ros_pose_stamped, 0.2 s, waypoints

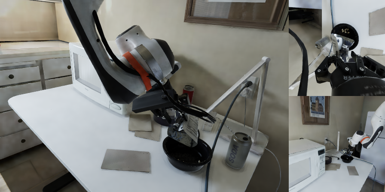R 577 -236 160, 49 -30 -82, -25 85 -46, 59. Camera 58 -508 479, 71 59 -39, 66 -75 7
pose: {position: {x: 0.5771, y: -0.2362, z: 0.1599}, orientation: {x: -0.182, y: 0.937, z: -0.201, w: 0.220}}
gripper: {position: 0.0591}

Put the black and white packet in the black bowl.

pose: {position: {x: 0.5914, y: -0.2466, z: 0.1345}, orientation: {x: -0.205, y: 0.934, z: -0.183, w: 0.228}}
gripper: {position: 0.0200}
